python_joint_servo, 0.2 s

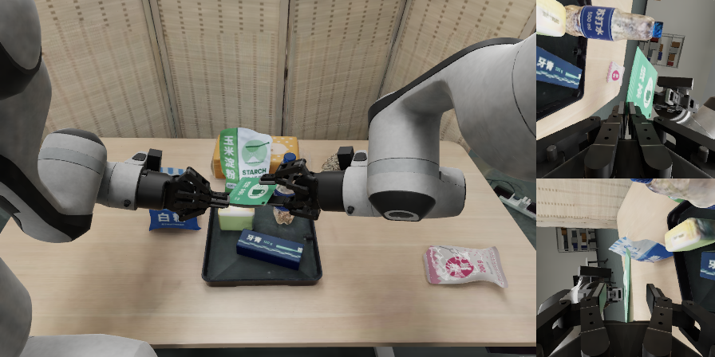R joints -3 -13 21 -158 110 123 -99, 397 27 239, 29 89 -36, -12 -34 -93, 46. L joints 5 3 13 -151 -73 96 11, 385 131 214, 9 -97 -24, 16 -22 96, 4. Camera -73 26 722, 72 1 -69, 5 -100 3
right.servo_j([-0.050, -0.222, 0.364, -2.765, 1.923, 2.148, -1.725])
right.gripper.move(0.046)
left.servo_j([0.094, 0.052, 0.219, -2.628, -1.273, 1.673, 0.196])
left.gripper.move(0.004)

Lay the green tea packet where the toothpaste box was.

right.servo_j([-0.041, -0.226, 0.368, -2.764, 1.927, 2.170, -1.722])
left.gripper.move(0.000)
